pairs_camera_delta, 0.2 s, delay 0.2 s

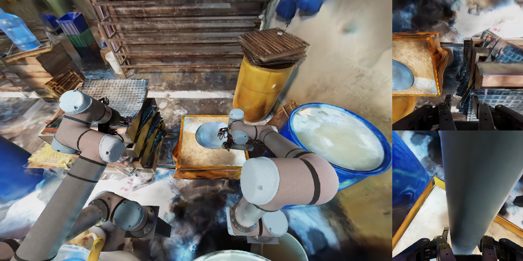R 242 120 1025, 7 68 73, -86 41 -30, 47. L -357 -34 754, 6 17 98, -100 0 6, 40. Camera 1724, -2 -62 -78

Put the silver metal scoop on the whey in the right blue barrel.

R: position x=+2 y=-5 z=-3 rotation rx=+0.2 ry=+0.0 rz=+0.0 grip=-40 | L: position x=+0 y=+0 z=+0 grip=+1
